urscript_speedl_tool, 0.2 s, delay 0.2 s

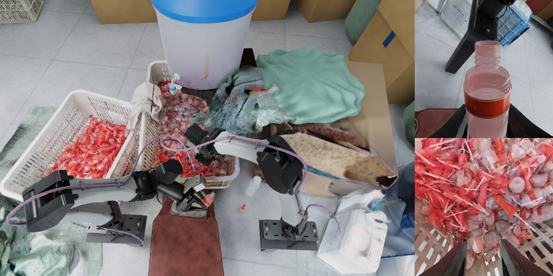R 18 916 452, -3 95 31, 51 -25 83, 27. L 4 837 221, 84 46 -29, 1 -54 -84, 29. Camera 1324, 2 86 50, 100 -2 0

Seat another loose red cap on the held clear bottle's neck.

speedl(in_tool([0.050, -0.001, 0.071, -0.13, 0.08, 0.06]), a=5) # right
rq_move(179) # right
speedl(in_tool([0.000, 0.000, 0.000, 0.00, 0.00, 0.00]), a=5) # left
rq_move(255) # left
